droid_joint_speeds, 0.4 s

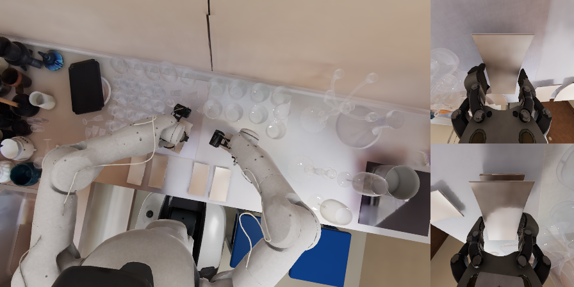R joints 33 -70 -66 -87 7 -23 35, 438 -228 51, 0 0 -100, 96 -27 0, 75. L joints -18 -90 48 -69 -60 28 -42, 442 44 37, 0 0 -100, -23 -97 0, 65. Camera 390 -136 1071, 5 1 -100, 18 -98 0

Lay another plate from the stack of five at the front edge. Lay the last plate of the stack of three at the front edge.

[0.15, 0.23, -0.06, -0.47, 0.48, 0.70, 0.13, 0.46, -0.12, 0.32, -0.19, -0.97, -0.30, 0.50, 0.70, 0.55]
